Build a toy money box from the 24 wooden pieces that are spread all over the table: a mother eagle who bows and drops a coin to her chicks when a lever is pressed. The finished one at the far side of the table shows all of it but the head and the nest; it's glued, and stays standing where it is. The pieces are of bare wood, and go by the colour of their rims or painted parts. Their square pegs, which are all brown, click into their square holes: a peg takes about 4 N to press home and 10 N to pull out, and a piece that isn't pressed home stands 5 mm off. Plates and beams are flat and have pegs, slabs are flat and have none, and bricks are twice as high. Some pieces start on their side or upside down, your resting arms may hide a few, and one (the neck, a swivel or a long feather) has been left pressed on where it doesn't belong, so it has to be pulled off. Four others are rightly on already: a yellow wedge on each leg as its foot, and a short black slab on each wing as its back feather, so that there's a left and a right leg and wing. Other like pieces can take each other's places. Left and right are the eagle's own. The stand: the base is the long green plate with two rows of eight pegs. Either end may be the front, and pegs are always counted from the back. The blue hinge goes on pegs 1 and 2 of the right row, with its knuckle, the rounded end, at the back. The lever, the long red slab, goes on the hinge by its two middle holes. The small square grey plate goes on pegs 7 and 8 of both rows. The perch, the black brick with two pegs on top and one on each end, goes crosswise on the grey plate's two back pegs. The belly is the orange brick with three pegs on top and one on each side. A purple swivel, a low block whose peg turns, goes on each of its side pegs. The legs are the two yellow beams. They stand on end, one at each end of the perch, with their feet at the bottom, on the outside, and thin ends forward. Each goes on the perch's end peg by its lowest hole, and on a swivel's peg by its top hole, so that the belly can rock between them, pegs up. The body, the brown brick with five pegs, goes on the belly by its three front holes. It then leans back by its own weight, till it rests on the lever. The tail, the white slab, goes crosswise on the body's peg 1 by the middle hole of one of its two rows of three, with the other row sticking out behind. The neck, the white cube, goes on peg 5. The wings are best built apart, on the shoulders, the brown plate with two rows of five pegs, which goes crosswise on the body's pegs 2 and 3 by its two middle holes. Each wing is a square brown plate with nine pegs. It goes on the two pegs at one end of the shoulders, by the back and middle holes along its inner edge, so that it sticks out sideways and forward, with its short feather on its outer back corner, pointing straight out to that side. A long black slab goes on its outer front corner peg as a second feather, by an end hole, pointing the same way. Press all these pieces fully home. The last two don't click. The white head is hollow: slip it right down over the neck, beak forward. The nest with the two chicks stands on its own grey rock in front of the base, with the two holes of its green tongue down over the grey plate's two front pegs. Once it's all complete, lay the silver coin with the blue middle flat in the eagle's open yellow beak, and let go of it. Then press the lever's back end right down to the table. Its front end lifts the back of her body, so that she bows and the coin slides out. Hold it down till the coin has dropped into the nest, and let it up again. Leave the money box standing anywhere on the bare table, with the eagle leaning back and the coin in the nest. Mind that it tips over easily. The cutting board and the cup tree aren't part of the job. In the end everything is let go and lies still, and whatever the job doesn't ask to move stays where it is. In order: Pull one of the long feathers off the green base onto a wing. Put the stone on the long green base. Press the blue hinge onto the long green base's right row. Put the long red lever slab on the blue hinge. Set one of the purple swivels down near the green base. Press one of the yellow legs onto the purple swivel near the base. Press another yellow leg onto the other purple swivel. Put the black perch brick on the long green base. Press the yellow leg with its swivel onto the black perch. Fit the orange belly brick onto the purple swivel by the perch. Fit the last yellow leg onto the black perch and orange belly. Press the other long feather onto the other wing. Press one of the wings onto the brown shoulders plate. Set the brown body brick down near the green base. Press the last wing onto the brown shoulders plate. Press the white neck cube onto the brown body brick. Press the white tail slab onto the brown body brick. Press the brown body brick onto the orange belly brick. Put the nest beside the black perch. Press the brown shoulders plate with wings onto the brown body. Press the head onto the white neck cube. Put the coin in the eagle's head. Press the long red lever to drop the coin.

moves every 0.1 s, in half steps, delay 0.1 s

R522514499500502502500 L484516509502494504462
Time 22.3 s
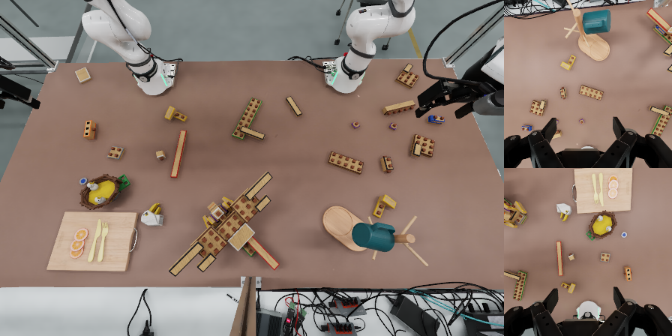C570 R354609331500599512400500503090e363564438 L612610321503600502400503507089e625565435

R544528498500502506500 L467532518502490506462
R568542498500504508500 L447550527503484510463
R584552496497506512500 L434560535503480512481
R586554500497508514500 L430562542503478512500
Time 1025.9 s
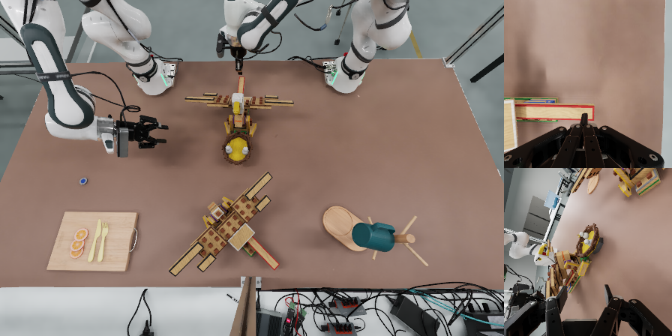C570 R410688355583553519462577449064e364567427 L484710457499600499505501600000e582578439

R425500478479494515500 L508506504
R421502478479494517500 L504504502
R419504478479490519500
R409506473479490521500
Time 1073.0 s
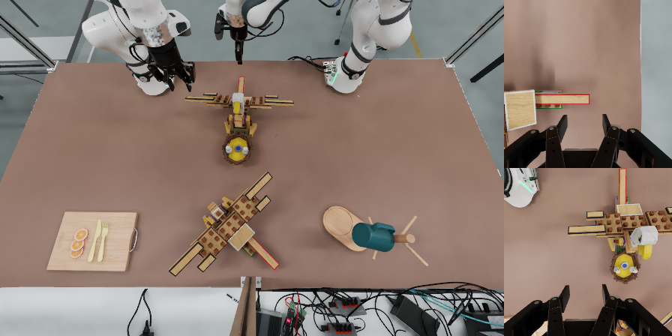C570 R440642373500600494600499493057e361563468 L485689459499600500506500600060e594570446

L498494500
L496494498
L496496498
hold
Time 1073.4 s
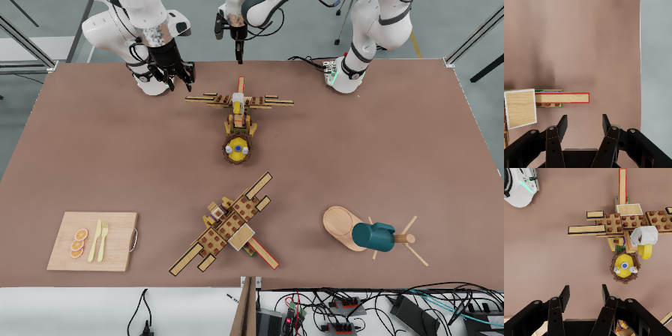C570 R440642373500600494600499493057e361563468 L486688459500600500506500600060e594570446

hold
hold
hold
hold
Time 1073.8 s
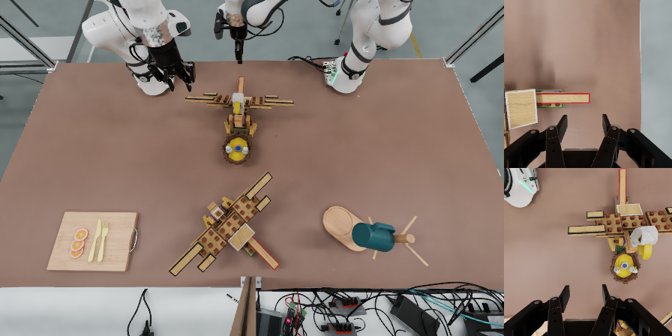C570 R440642373500600494600499493057e361563468 L485688458500600500506500600060e594570446

hold
hold
hold
hold
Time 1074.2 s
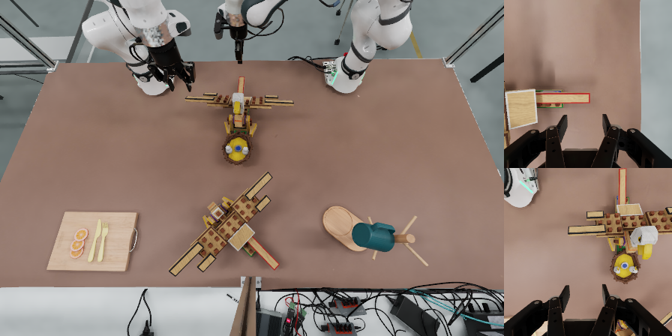C570 R440642373500600494600499493057e361563468 L485688458500600500506500600060e594570446

hold
hold
hold
hold
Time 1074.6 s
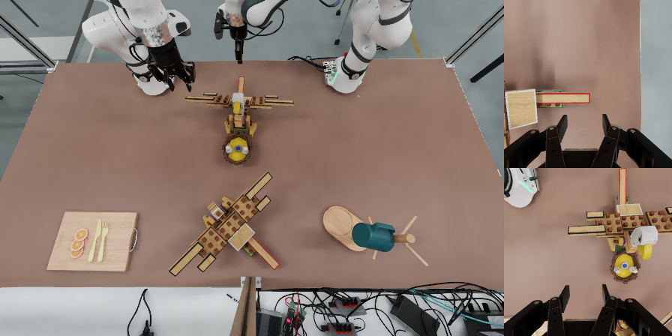C570 R440642373500600494600499493057e361563468 L485688458500600500506500600060e594570446

done
